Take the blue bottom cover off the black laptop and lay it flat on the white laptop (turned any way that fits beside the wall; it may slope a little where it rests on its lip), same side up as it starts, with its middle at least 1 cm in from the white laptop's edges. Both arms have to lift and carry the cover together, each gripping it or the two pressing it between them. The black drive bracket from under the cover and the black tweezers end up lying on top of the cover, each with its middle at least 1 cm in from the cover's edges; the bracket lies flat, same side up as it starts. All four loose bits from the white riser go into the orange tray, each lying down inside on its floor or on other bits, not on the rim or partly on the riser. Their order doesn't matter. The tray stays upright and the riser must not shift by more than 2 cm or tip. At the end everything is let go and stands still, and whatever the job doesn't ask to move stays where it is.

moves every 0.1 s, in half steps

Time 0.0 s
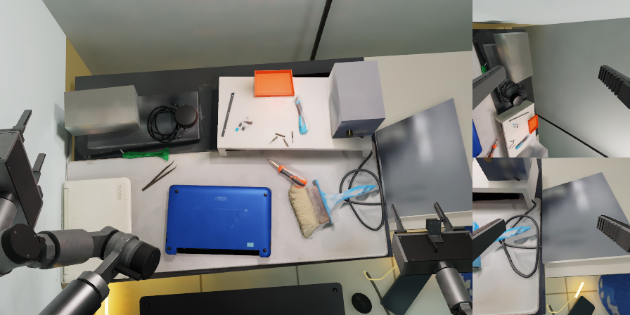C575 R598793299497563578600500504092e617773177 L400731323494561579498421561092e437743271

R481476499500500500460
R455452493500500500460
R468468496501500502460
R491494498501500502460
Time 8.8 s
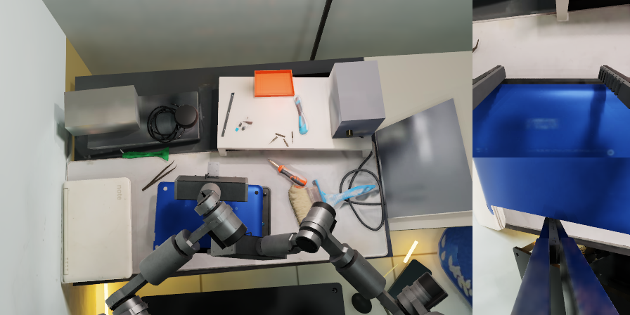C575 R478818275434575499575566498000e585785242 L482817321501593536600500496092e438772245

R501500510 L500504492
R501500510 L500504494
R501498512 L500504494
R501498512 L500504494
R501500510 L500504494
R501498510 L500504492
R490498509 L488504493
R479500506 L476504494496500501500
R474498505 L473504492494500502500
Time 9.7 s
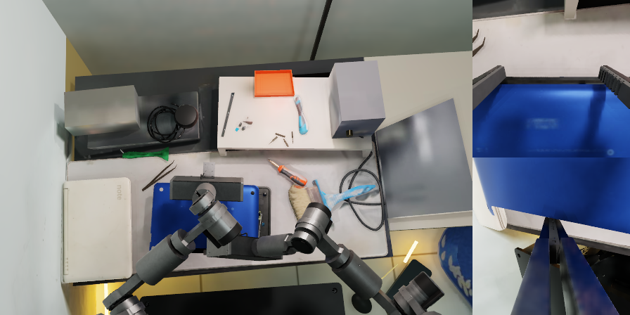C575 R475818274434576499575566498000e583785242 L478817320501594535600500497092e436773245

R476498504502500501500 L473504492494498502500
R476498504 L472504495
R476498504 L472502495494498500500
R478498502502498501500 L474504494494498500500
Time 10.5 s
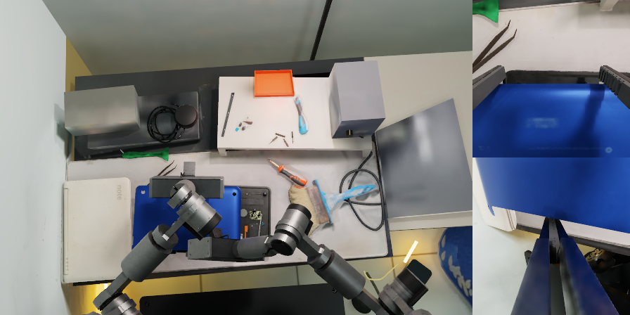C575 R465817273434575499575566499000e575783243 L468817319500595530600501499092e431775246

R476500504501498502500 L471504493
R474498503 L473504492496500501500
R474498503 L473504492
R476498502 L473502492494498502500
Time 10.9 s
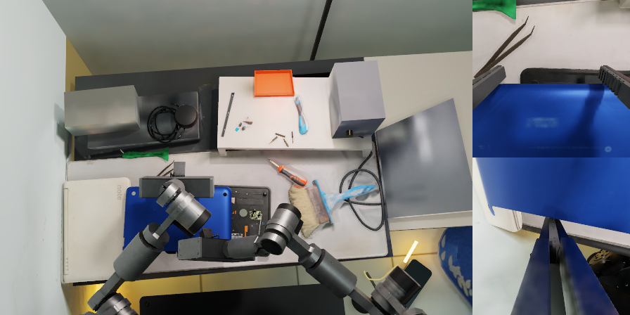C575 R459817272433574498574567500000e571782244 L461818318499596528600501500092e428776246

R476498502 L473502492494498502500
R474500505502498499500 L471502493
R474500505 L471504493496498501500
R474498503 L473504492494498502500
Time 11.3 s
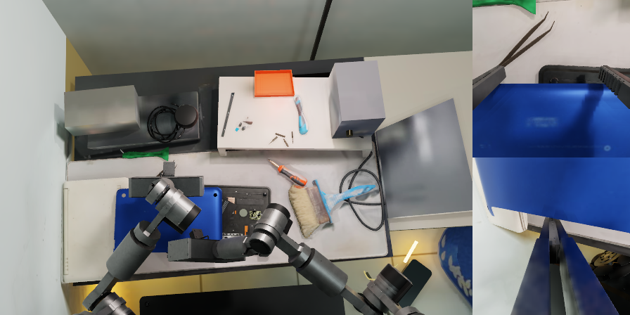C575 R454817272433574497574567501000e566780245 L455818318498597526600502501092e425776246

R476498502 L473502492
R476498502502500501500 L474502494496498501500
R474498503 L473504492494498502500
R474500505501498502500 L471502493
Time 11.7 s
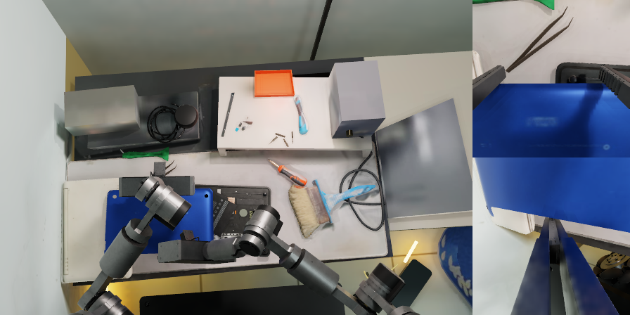C575 R448817271433574497574567502000e562778245 L449818317497597523600503502092e422777246

R474500503 L471502493496498499500
R476498502 L473504492494498500500
R476498502 L473502492
R474500503 L473502492496500501500
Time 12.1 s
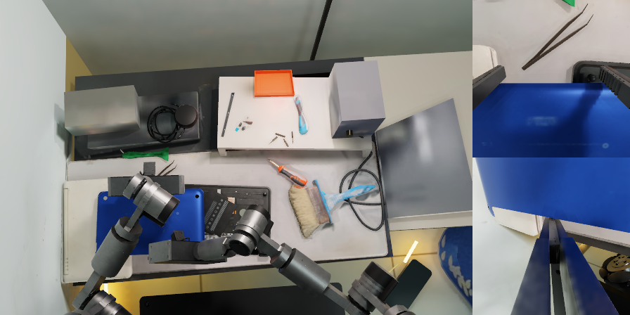C575 R444817271433574496574568502000e559776245 L444818316497598521600502503092e420777246

R474500503502498501500 L473504492494498502500
R476498502 L474502494
R476498504 L471502493496500501500
R474500503 L471504493494498502500
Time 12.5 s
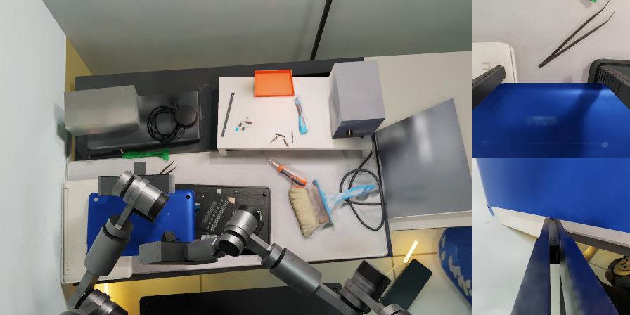C575 R438817270432573495573568503000e554774246 L437819316496598518600503504092e416777247

R474500503 L473504492
R474500503501498502500 L473502492496500499500
R474500503 L471502493494498500500
R476498502 L473502492
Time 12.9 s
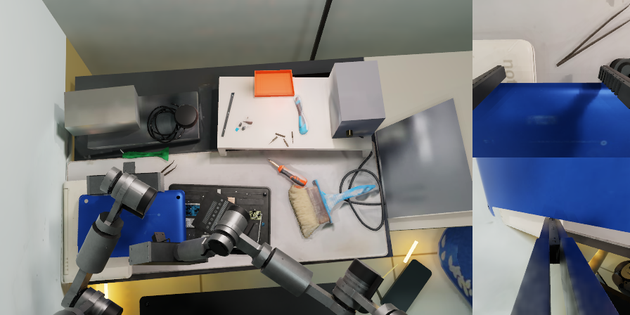C575 R432818270432573494573568503000e549771246 L431819315496599516600503505092e413777247

R476500502 L473504492
R474502503502498501500 L473506492496498501500
R473502501 L473508492494498502500
R476502502 L473506492
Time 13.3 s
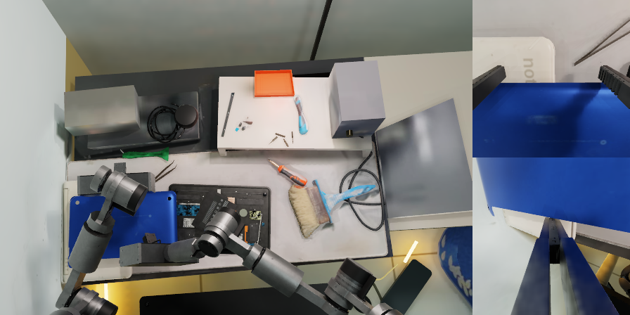C575 R427818269432573494573569504000e545768246 L425820314495599514600504506092e410777247

R480504503 L478508493496500501500
R482506503 L480510493496498501500
R488506503 L486508493
R493504504e499492511 L495508495
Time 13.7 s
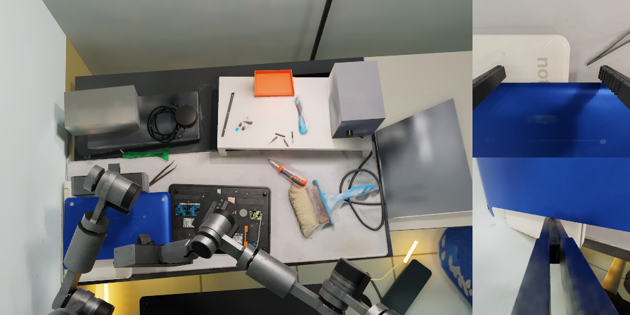C575 R424820268432573494573569504000e542765246 L422821314495599513600504506092e409778246

R496502501e503496512 L498504499
R500500500 L499502502
R501500496 L500502506
R501500489 L501500510
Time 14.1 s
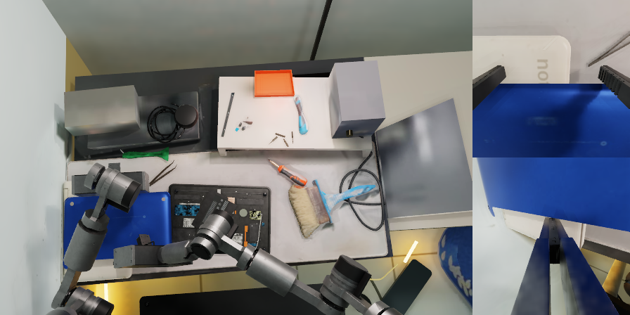C575 R424820269431573495572569505000e543766247 L422822314495599511600505506092e408777247

R502498485 L500496515
R500494485 L498494515
R501480489 L499480511
R500466494 L500464506
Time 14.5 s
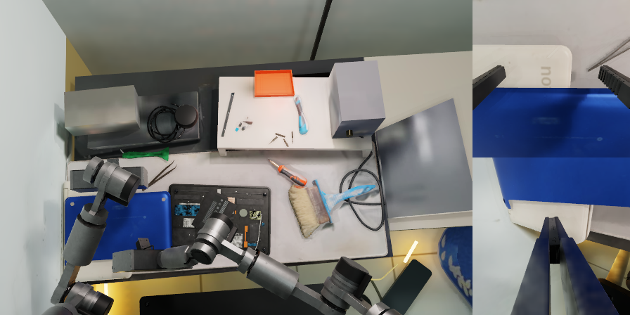C575 R424816266431573496572569505000e544767247 L421819316494599510600505506092e409775250

R521438503500498500515 L507444504
R544416511500498500515 L513426503
R558416526502500499524 L509426502
R565420537502500499515e538498552 L502432501
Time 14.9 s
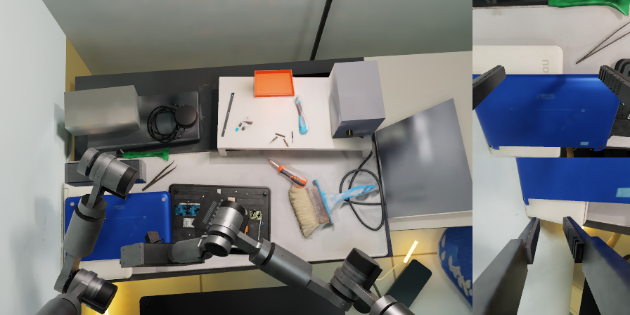C575 R433799269431573495572569505027e549767252 L423805317494599510600505506092e411771256

R537456523500500500506e524496537 L501462502
R508492508 L501492502
hold
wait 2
R502500508502500499500e500500500
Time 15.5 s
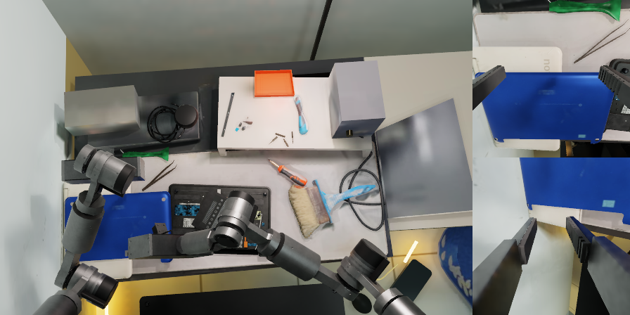C575 R436795272431573496572569506030e552767256 L423801317494599511600505506092e412769258

R509500529508500498500e501498502
R518500560514502496500e500496506
R528502586519502493500e499492511
R542502607524502488500e497488513
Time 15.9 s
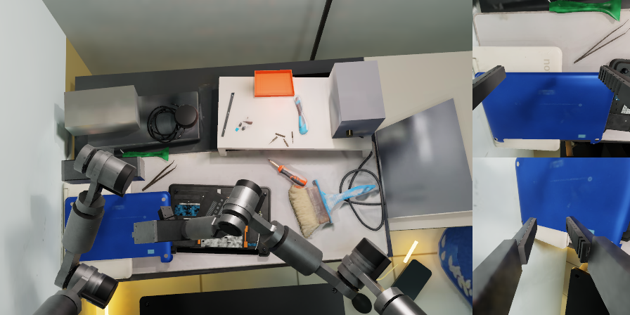C575 R441796286435575505575565513030e551766257 L423801317494599511600505506092e412769258

R556502622525502485500e497486513
R571506630526502481500e500486515
R588508632525502477500e499484519
R602510629522500474500e501482518
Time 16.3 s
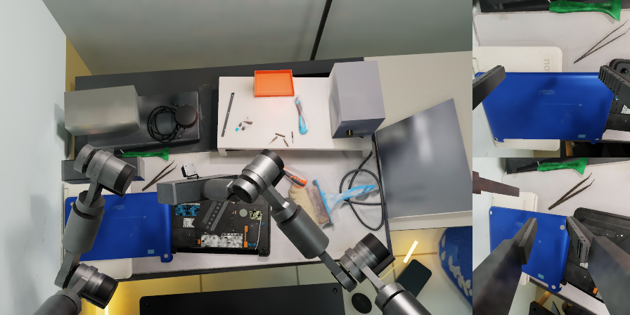C575 R455797311445581519583551523030e551763260 L423801317494599511600505506092e412769258

R614514619519498470500e499480521
R623516607514496467500e499480521
R629518590508494467500e499478521
R630520572502492468500e501478520
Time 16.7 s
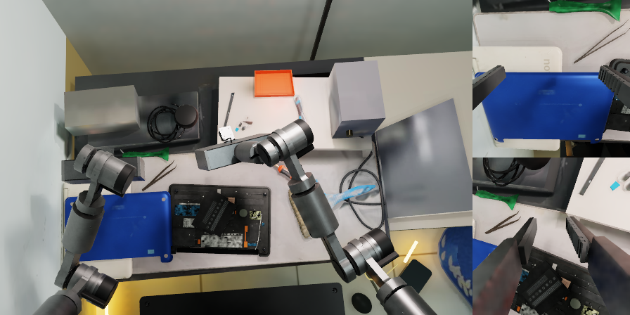C575 R486801337468591527592523533030e551758265 L423801317494599511600505506092e412769258

R627522552496490470500e503478520
R621524535492488471500e503478520
R609522521491486473500e503480518
R597518508488486478500e503482518
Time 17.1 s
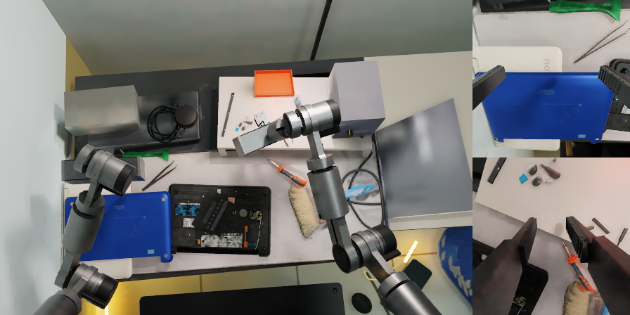C575 R509806343484597520591506541030e551754269 L423801317494599511600505506092e412769258

R584516499487488481500e504482515
R569514495486488485500e504484514
R554510492489490490500e503488510
R537506492492494494500e502494506
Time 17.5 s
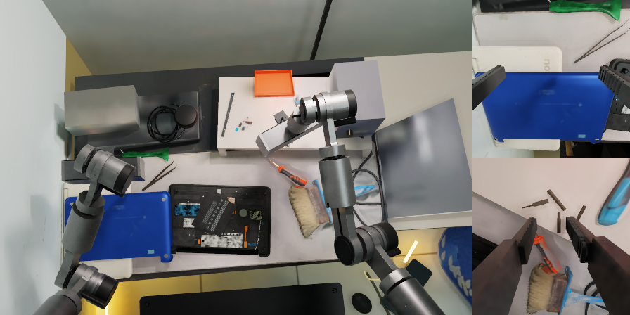C575 R525809342494599509587500549030e552751272 L423801317494599511600505506092e412769258

R521504494495496495500e502494506
R508500498e501498502
hold
hold
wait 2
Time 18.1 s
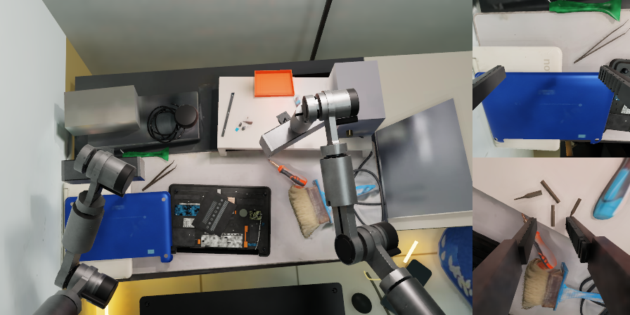C575 R527809341496600508586500550030e552751272 L423801317494599511600505506092e412769258

R501502502500502500484
R501506502500502500484
R502506501500502500493
R502504501
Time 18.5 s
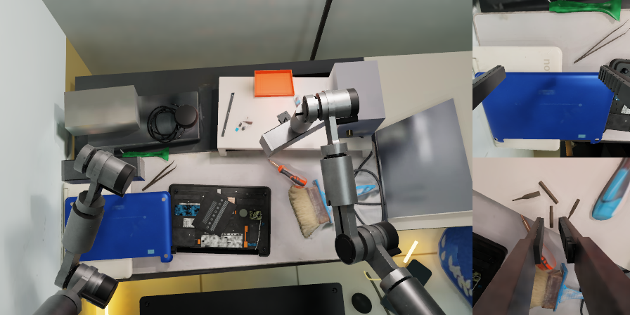C575 R527810342496600508587500550015e552750272 L423801317494599511600505506092e412769258

R500504500
R498506501
R498506501
R500504500
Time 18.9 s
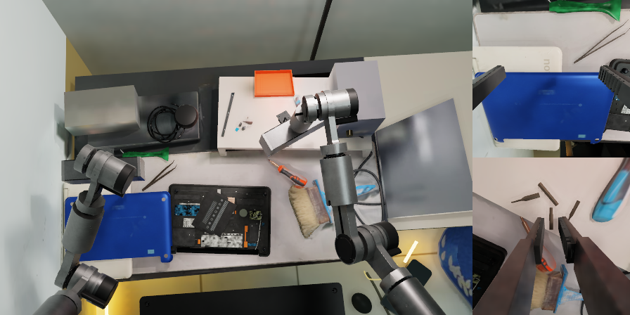C575 R527810342496600508587500550015e553751272 L423801317494599511600505506092e412769258

hold
hold
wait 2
R501504502
R500506500
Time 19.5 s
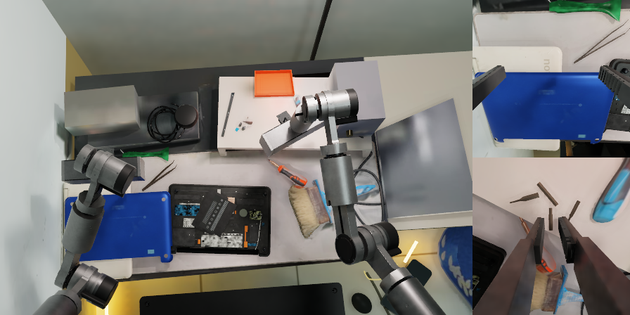C575 R527811342496600508587500549014e553751272 L423801317494599511600505506092e412769258

hold
R500504500
R499504502
R500504500
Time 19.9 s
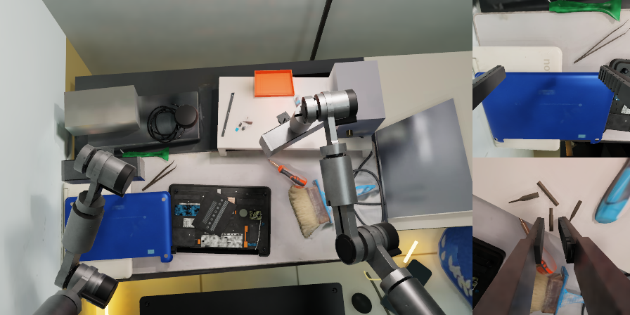C575 R527812342496600508587500549014e553751272 L423801317494599511600505506092e412769258

R500504500
R500506500
hold
R500502500
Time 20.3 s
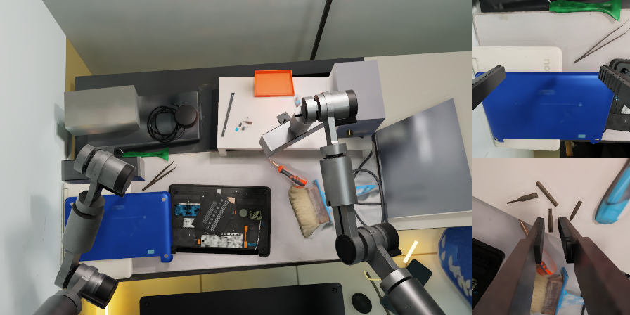C575 R527813342496600508587499549014e553751272 L423801317494599511600505506092e412769258

R500504500
R501504502
R498504501
R498504501
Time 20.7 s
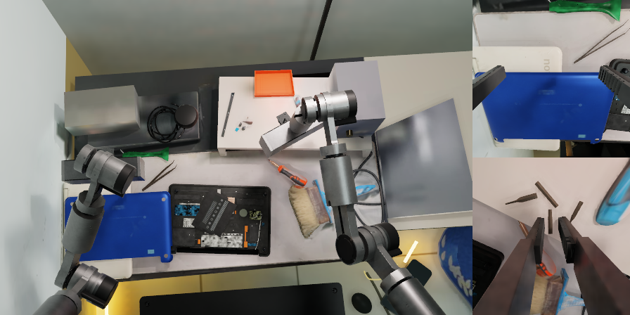C575 R527813343496600508587499549014e553751272 L423801317494599511600505506092e412769258

R500500500
R500500500
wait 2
R500500500500500500485
R500500500500500500485
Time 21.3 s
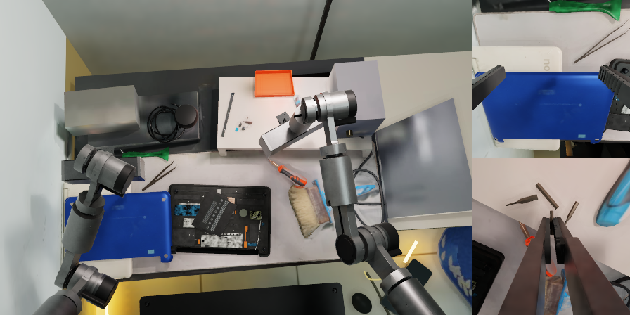C575 R527813343496600508587499549004e553751272 L423801317494599511600505506092e412769258

hold
hold
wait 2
R500492500
R499482498
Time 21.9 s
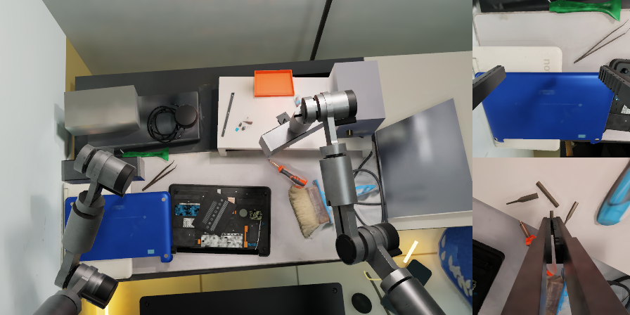C575 R527813342496600508587500549003e553751272 L423801317494599511600505506092e412769258

R501456498
R502432499
R501456502
R500488500
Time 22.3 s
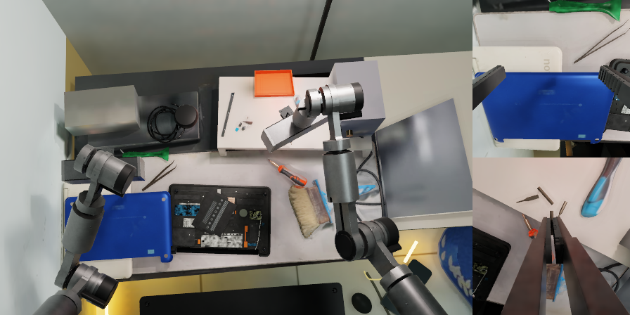C575 R528803343496600508587499549003e552748274 L423801317494599511600505506092e412769258

R500500500
hold
hold
R498500507502500501497e500500500
R490506525507500504497e500502500
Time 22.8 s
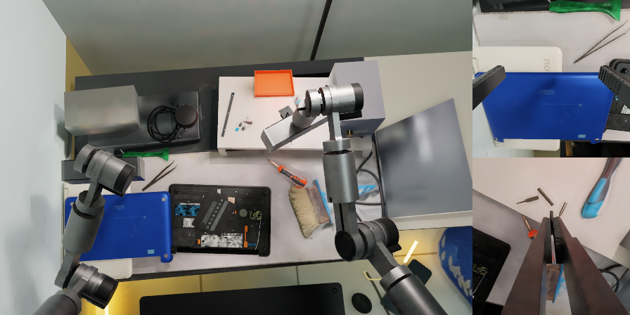C575 R527804344495599510587499549003e552748274 L423801317494599511600505506092e412769258

R483512548514502507497e502502499
R478514566521502511497e504506499
R471514580526502514497e503508497
R471512586528506513497e503506497
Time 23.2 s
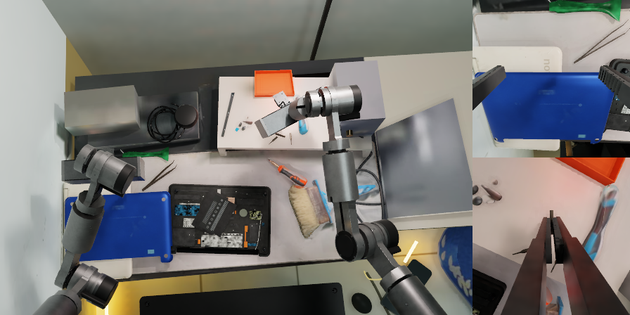C575 R521806359487595527588498547003e553749274 L423801317494599511600505506092e412769258

R471504586531506515497e505508497
R472500582529506515497e505508497
R476496574526506514497e504506499
R483492562524506512497e503506497
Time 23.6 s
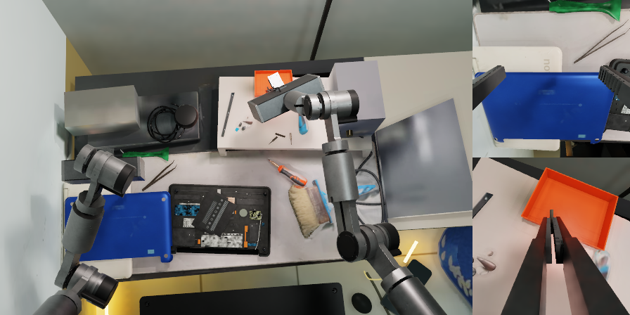C575 R516805376479586547590498543003e553750273 L423801317494599511600505506092e412769258

R489494544517506510497e503504497
R492496525508504506497e502502499
R496498509e501500502
hold
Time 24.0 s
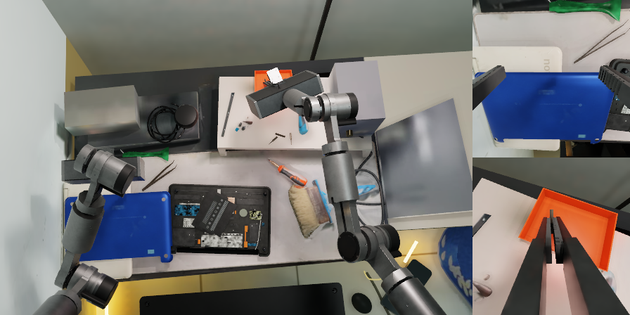C575 R514806380477582552591500541003e554751273 L423801317494599511600505506092e412769258

hold
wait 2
R500512500e501506498
R500532500e505510497
R500536500e507510496
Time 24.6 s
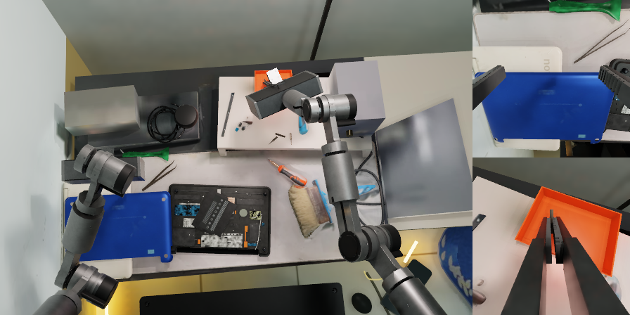C575 R514809381477582553591499541003e554751273 L423801317494599511600505506092e412769258

R502518499e503506497
hold
hold
hold
hold
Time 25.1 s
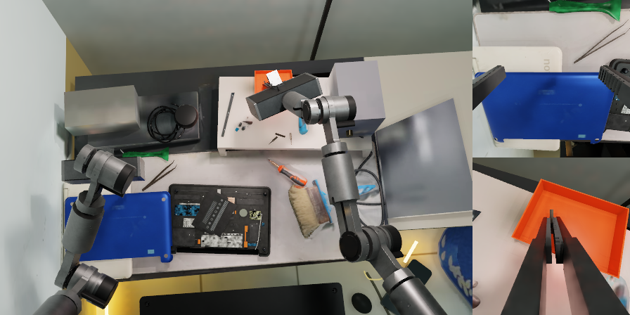C575 R514810381477582552591500541003e555752273 L423801317494599511600505506092e412769258

R500500500500500500514
R500500500502500499509
hold
hold
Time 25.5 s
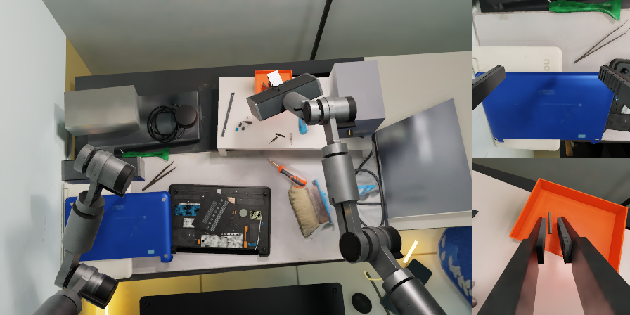C575 R515811381477582553592500540012e555752273 L423801317494599511600505506092e412769258

hold
hold
hold
R500478500500500500518
R500456500500500500518
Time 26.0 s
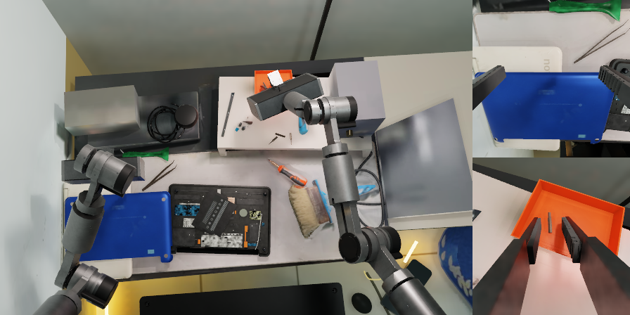C575 R515810381477582552592500540021e555752272 L423801317494599511600505506092e412769258

R499448498500500500508
R500442500
R498466501
R498492501
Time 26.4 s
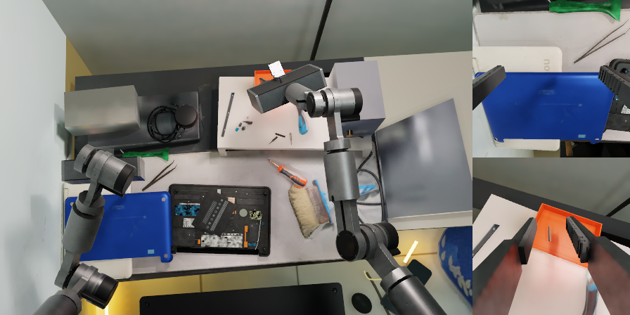C575 R515798381477581553592500540030e553749273 L423801317494599511600505506092e412769258

hold
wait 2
R499502498498500501500e501498502
R500504494495504503500e501498502
R499508488491510506500e501498502
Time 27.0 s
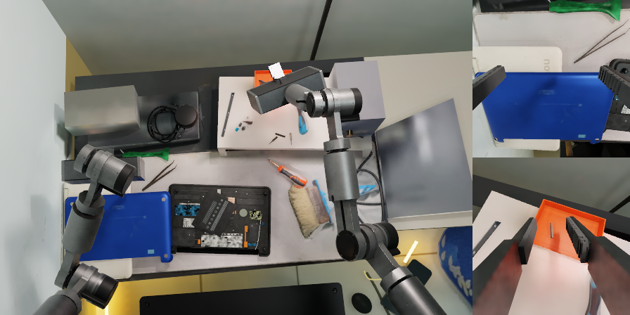C575 R515800380477583551593502538030e553749274 L423801317494599511600505506092e412769258

R497512482487516507500e499494502
R498514476484520508500e497492505
R499516471480524509500e499490504
R500518467478528510500e498490507
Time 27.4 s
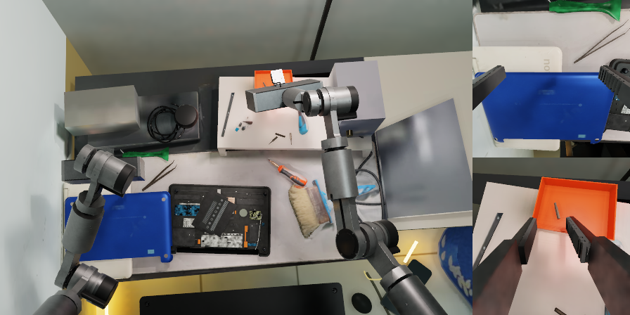C575 R515803375479587545597512523030e553748274 L423801317494599511600505506092e412769258

R499518463476530510500e497490505
R500518459475534508500e497488505
R501518456475538508500e497490505
R503516456475538507500e498488507
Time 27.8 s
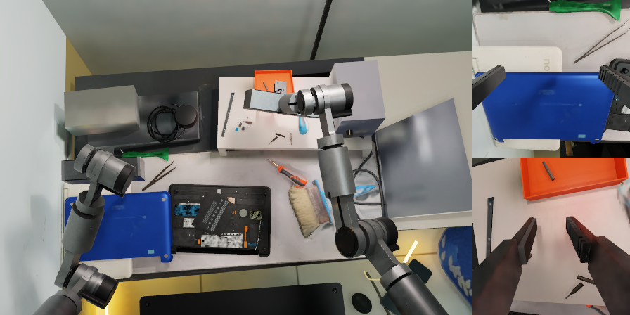C575 R515808365483593531597521489030e552746275 L423801317494599511600505506092e412769258

R505514455474538505500e498486507
R507510455476540502500e498486507
R507508455478540502500e497488505
R507508457479538499500e497490505
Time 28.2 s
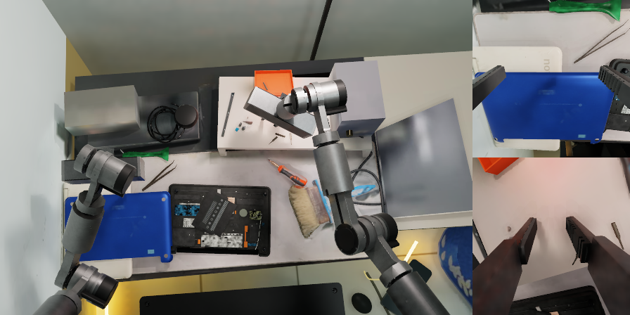C575 R516810356488597520589519459030e551743276 L423801317494599511600505506092e412769258

R508506459479536499500e497488505
R509502463483534498500e497490503
R507502465486530495500e499492502
R507502469486524495500e499492502
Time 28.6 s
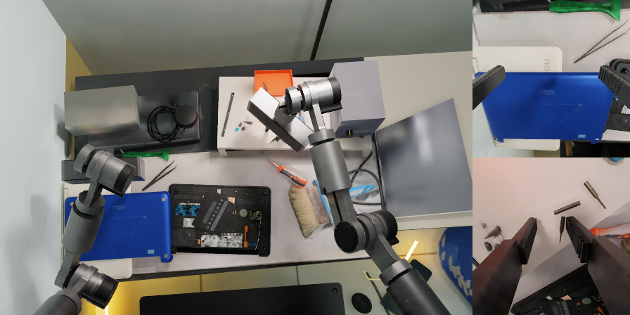C575 R518811348494599509575510435030e551741277 L423801317494599511600505506092e412769258

R507500478489520497500e499492504
R504498484493516498500e498498501
R502498491498508499500e498502499
Re499504498
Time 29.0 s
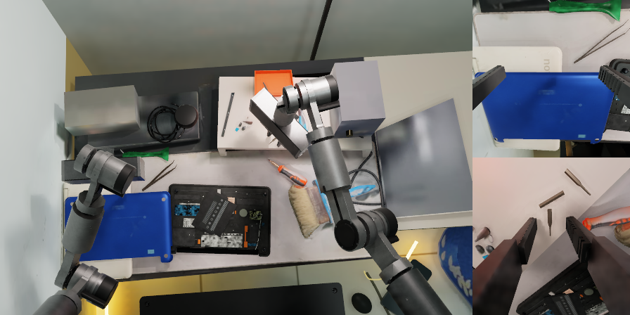C575 R519811344497600504567505426030e551740278 L423801317494599511600505506092e412769258

hold
hold
hold
hold
R499502498500500500493
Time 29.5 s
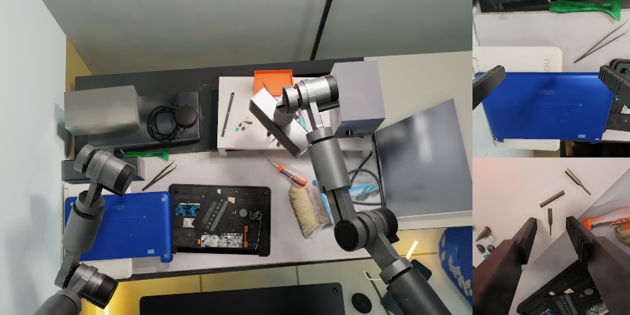C575 R519811344497600505567505426028e551740278 L423801317494599511600505506092e412769258

R498504499500500500493
R498506501
R498506501
R500504500
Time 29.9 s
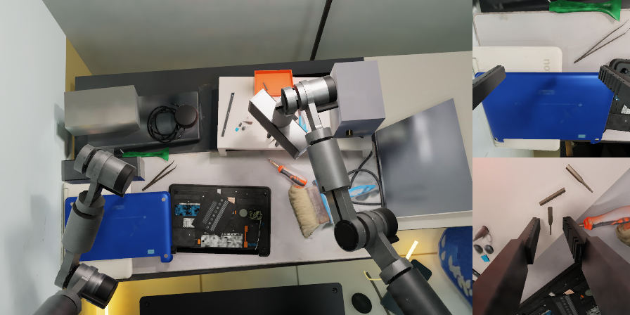C575 R519812344497600504568505426023e551740278 L423801317494599511600505506092e412769258

R500504500
R500506500
R500504500
R500504500
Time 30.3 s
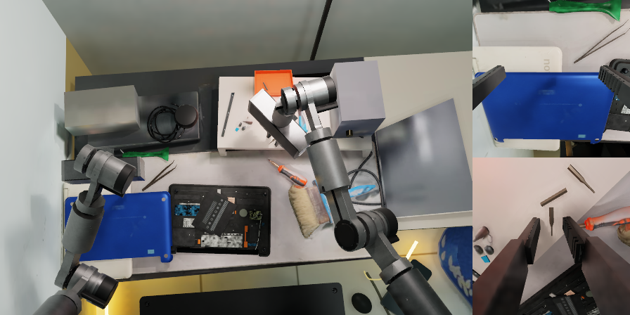C575 R518812344497600505568505427023e551740278 L423801317494599511600505506092e412769258

R502506499
R502504499
R500504500
R500506500
